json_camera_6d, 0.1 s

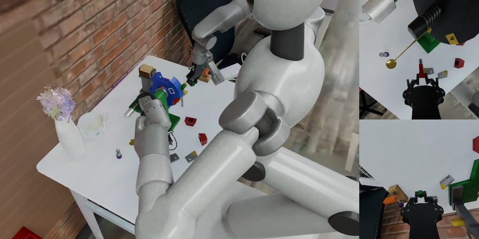R 62 -170 1421, -11 58 81, -72 51 -47, 21. L -71 105 1135, -3 44 90, 91 -36 21, 20. Camera 983, 0 -68 -73
{"right": {"position": [0.062, -0.170, 1.421], "rotation": [0.682, 0.638, -0.358, -0.722, 0.510, -0.467], "gripper": 0.021}, "left": {"position": [-0.071, 0.105, 1.135], "rotation": [-0.415, -0.823, 0.388, 0.910, -0.361, 0.206], "gripper": 0.020}}

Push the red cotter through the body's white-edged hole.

{"right": {"position": [0.062, -0.170, 1.421], "rotation": [0.682, 0.638, -0.358, -0.722, 0.511, -0.466], "gripper": 0.000}, "left": {"position": [-0.070, 0.105, 1.133], "rotation": [-0.445, -0.806, 0.390, 0.894, -0.376, 0.242], "gripper": 0.000}}
